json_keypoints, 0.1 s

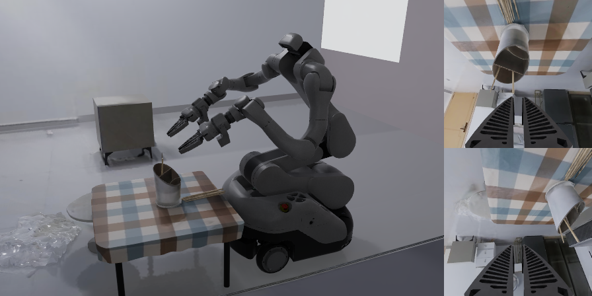R 555 -228 262, 82 19 -54, -17 98 9, 17. L 565 44 272, 82 -18 -55, 16 98 -8, 17. Camera 970 1692 897, -32 -88 -34, -94 34 0
{"right": {"points": [456.3, -250.8, 327.2, 557.7, -246.1, 260.5, 551.5, -209.9, 263.9]}, "left": {"points": [466.8, 64.9, 338.2, 567.8, 61.7, 270.9, 562.1, 25.7, 274.0]}}

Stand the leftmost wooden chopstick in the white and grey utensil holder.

{"done": true}
